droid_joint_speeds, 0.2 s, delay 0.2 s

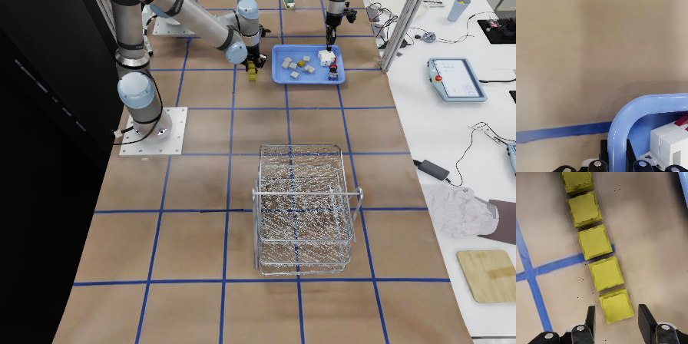R joints 110 -76 124 -143 -85 -54, 397 -61 52, 2 10 -99, 96 -28 -1, 41. L joints -94 -142 -64 -63 75 -3, 775 122 20, -1 -26 -96, -2 -96 26, 16. Camera 430 -1127 988, 0 49 -87, 100 0 -1

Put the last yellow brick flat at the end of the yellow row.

[0.02, 0.36, -0.67, 0.34, -0.06, 0.47, 0.52, 0.00, 0.00, 0.00, 0.00, 0.00, 0.00, 1.00]
